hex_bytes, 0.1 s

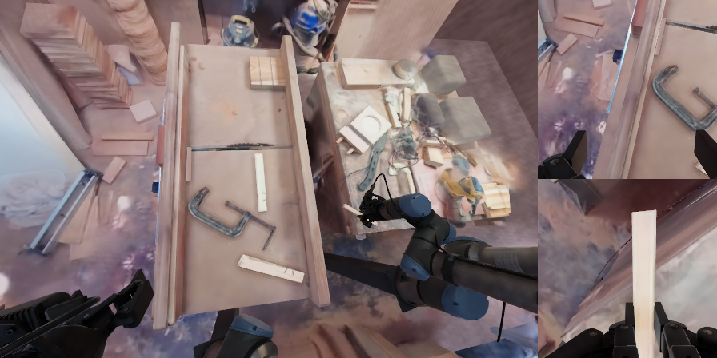R 552 862 96, 0 100 0, 50 0 87, 18. L -212 413 -78, -16 88 44, 95 1 32, 88. Camera 839, 13 95 28, 99 -14 0

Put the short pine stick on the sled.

808801762800800800FFF800800800800800800000
